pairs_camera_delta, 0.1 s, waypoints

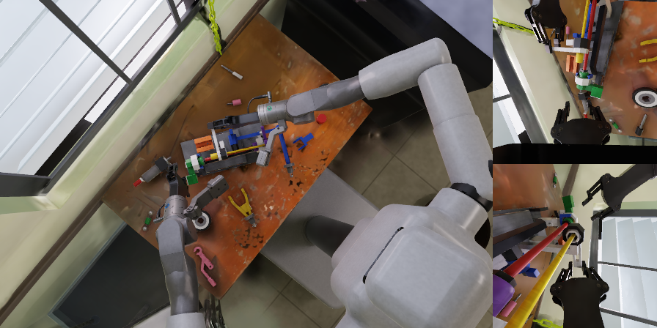R -94 -107 1181, -96 16 24, -24 0 -97, 23. L -186 27 1153, -11 -52 85, 37 77 52, 43. Camera 1330, 1 -7 -100

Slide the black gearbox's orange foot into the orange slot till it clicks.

R: position x=+0 y=+0 z=+0 rotation rx=-0.1 ry=+0.0 rz=+0.0 grip=-1 | L: position x=-67 y=+21 z=+45 rotation rx=-4.2 ry=+4.6 rz=-5.4 grip=+1
